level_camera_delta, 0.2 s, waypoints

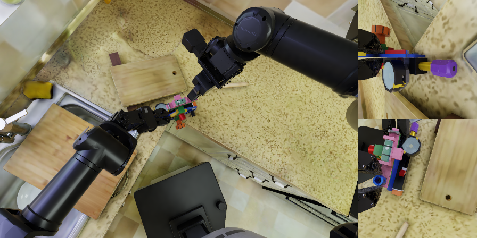R 150 625 212, -6 100 -4, 80 7 60, 20. L 59 716 154, 65 71 27, -38 0 92, 6. Camera 799, 14 97 19, 99 -14 0

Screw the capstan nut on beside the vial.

R500500500499501501495 L499503498499500500494
